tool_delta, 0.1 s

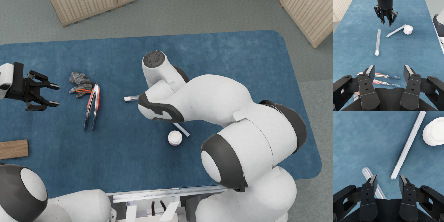R 1 1062 435, 9 100 0, -38 4 -93, 40. L -377 875 371, 70 71 9, 12 1 -99, 52. Camera 1162, 1 94 34, 100 -1 0

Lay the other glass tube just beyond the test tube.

R543529496497495526500 L500500500500500500500
